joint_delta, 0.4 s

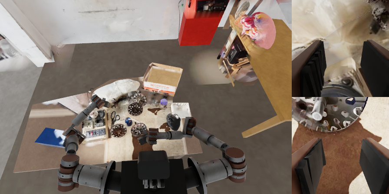R joints -46 103 25 -97 16 111 65, 274 31 119, 38 16 -91, 36 -93 -1, 34. L joints -121 -61 127 -93 -31 91 -27, 592 414 77, 25 2 -97, -30 -95 -10, 32. Camera -33 14 1336, 48 0 -88, -4 -100 -2

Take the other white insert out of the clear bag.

R502495492493506502509499 L560525472459560468514501
